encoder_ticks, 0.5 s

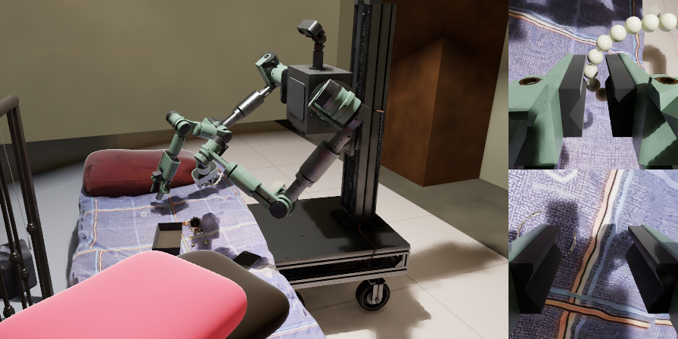R joints 149 -96 -107 -62 0 100 4, 695 -159 97, 39 -18 -90, 40 -85 34, 40. L joints 51 105 -79 -88 -54 90 18, 487 -24 185, -14 -81 -57, -89 -15 43, 12. Torso joints 293. Base. Camera 666 1674 858, -20 -92 -34, -98 22 0
3741,961,830,1342,2051,3190,2098,40,2634,3238,1155,1047,1435,3074,2250,12,293,0,0,2048

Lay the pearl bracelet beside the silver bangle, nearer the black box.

3741,961,830,1342,2051,3190,2098,42,2739,3329,942,947,1313,2903,2361,7,293,0,0,2048
